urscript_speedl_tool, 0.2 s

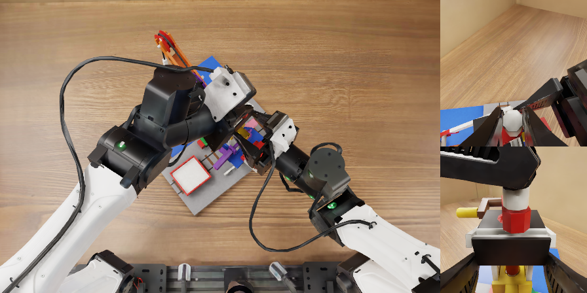R 40 669 262, -73 6 68, 68 0 73, 54. L 33 597 271, 74 49 47, 54 0 -84, 15. Camera 890, -1 95 31, 100 1 0

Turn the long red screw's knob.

speedl(in_tool([0.000, 0.000, 0.000, 0.00, 0.00, 0.00]), a=5) # right
rq_move(118) # right
speedl(in_tool([0.015, -0.019, 0.024, 0.00, 0.00, 0.00]), a=5) # left
rq_move(221) # left
